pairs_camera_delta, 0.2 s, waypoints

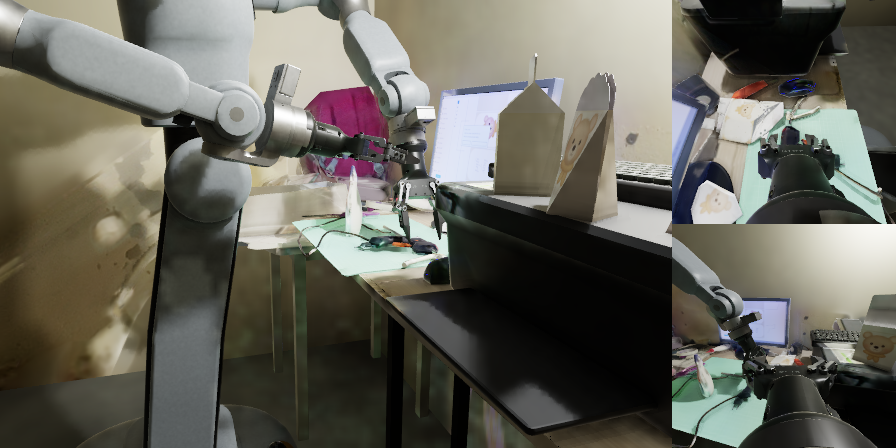R 107 -107 814, 87 14 47, 45 17 -88, 102. L 174 24 969, 13 97 -20, -96 7 -28, 64. Camera 343, -1 -98 -22

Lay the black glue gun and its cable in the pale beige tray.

L: position x=+4 y=+17 z=-3 rotation rx=+0.0 ry=+0.1 rz=-0.2
